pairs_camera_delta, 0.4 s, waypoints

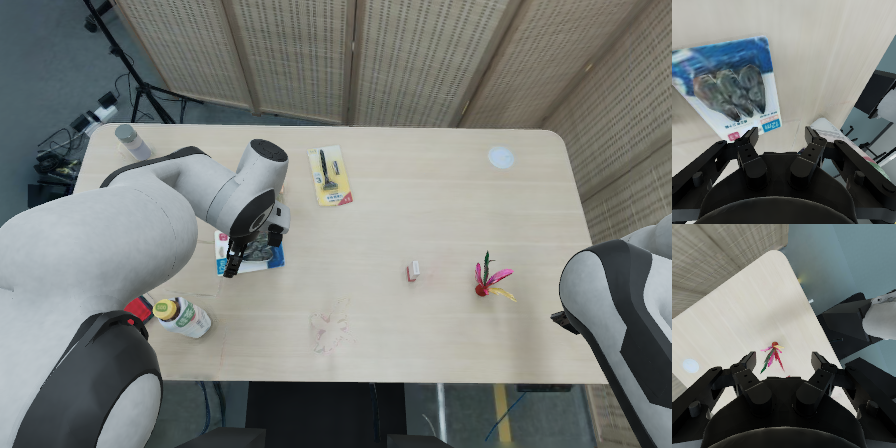R 395 123 628, -1 39 92, -52 79 -34, 85. L -243 82 851, -39 64 66, 6 73 -68, 73. Camera 882, 1 -38 -92

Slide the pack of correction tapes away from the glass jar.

R: position x=-4 y=+1 z=-3 rotation rx=+0.5 ry=-0.6 rz=+0.0 grip=-1 | L: position x=+0 y=+0 z=+0 rotation rx=+0.0 ry=+0.1 rz=+0.0 grip=+1
